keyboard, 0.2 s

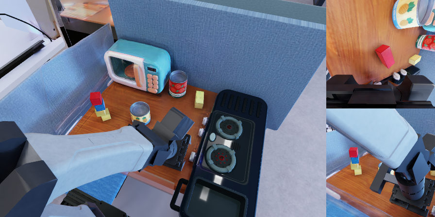R 69 560 278, 21 86 47, 29 -51 81, 48. Camera 592, 0 79 62, 100 0 0

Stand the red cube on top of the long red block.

> a5 r18 w1 i2 e3 j2 z6
